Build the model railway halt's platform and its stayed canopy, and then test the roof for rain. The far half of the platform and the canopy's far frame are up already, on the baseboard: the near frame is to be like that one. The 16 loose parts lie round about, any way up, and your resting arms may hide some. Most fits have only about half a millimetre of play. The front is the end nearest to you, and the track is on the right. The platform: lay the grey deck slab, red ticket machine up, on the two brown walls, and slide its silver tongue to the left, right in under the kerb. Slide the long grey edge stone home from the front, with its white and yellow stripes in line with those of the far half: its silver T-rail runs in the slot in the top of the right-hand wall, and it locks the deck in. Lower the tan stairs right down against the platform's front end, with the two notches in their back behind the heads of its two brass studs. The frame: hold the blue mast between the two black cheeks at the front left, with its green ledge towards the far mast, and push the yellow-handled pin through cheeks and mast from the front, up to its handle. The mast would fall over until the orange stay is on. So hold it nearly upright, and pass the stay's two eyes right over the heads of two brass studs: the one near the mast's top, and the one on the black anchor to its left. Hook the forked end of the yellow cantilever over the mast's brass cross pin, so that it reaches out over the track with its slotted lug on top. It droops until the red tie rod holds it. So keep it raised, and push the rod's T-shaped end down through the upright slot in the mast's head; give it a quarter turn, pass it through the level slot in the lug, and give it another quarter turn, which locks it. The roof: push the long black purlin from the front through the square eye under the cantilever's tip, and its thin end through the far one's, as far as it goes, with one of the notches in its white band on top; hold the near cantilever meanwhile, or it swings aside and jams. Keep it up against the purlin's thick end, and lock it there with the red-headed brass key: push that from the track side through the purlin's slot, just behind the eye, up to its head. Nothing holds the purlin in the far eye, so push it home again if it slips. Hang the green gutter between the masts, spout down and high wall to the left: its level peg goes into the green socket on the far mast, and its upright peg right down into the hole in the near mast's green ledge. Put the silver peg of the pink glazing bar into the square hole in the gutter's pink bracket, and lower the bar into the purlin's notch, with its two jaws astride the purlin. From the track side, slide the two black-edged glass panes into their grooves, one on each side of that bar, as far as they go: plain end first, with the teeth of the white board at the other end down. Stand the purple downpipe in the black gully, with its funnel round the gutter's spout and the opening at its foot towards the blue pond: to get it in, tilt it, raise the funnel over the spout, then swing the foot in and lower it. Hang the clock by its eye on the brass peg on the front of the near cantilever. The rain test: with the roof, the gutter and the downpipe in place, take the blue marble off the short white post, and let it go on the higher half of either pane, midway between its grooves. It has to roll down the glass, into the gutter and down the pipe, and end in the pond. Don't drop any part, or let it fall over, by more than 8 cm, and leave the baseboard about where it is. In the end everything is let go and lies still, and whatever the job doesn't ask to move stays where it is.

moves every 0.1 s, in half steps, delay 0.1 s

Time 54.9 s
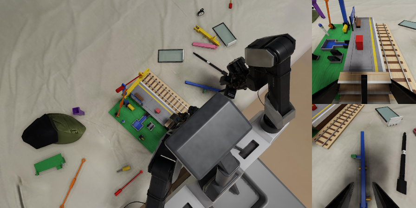C578 R574754325468594510527500596033 L516758286462586533567500574080

L500512500
L501510501
L502510504
L502510504
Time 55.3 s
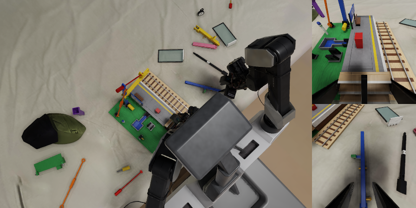C578 R574754325468594510527500596033 L516759286462586533567500575080

L499508501
L499508501
L500508500
L500508500
L499506501
L499508501
L500506500
L499506501
L499506501
L500506500
L500506500
L500506500
L499506501
L501500501
L501492501
